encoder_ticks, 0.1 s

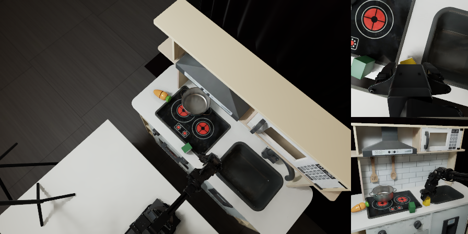R joints -4 -10 25 7 57 -19, 293 -3 48, 32 8 -94, 21 -98 -1, 51. Camera 113 12 993, 23 20 -95, 65 -76 -1
2005,1931,2336,2131,2691,1837,51

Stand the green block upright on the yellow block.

2117,1877,2328,2047,2699,2063,51
